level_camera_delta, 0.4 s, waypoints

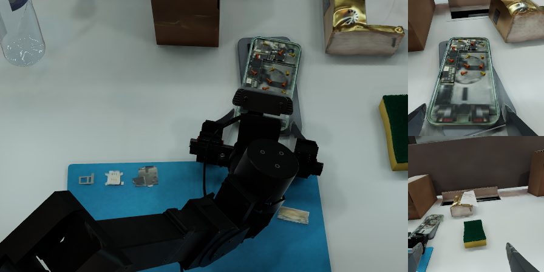R 301 688 246, 1 4 100, 100 10 -1, 85. L 95 844 467, 19 40 90, 98 0 -21, 76. Camera 860, 2 88 47, 100 -2 0

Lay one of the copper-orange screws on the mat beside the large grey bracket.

L499485500500499500485
